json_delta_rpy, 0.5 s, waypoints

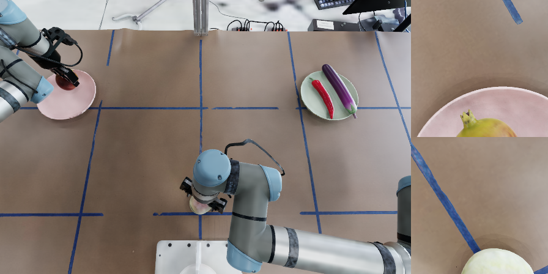R 242 -8 33, -17 11 -98, -52 -85 0, 88. L 706 504 48, 0 0 -100, -51 -86 0, 73. Camera 182 -15 799, 35 -1 -94, -2 -100 1

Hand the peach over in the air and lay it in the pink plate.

{"right": {"position": {"x": -2.4, "y": -0.7, "z": -11.6}, "rotation": {"roll": -0.5, "pitch": 0.2, "yaw": 0.0}, "grip": 0.54}, "left": {"position": {"x": -0.8, "y": -0.5, "z": -11.9}, "rotation": {"roll": -0.2, "pitch": 0.0, "yaw": 0.0}, "grip": 1.00}}
